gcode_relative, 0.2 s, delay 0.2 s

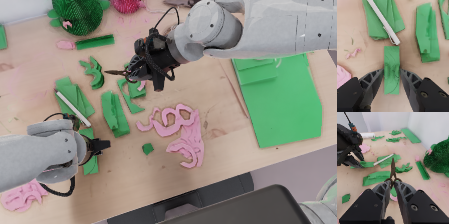R 405 18 108, 16 70 -69, 98 -22 0, 12. L 272 190 12, 15 -1 -99, -11 -99 0, 35. Camera 103 22 786, 26 -8 -96, -30 -95 0

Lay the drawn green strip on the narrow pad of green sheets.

T1 G91 G1 X0.0 Y0.0 Z0.0 A0.0 B0.0 C0.0 S0.0
T2 G91 G1 X-2.4 Y-2.5 Z21.8 A-0.8 B-1.8 C-1.8 S29.5
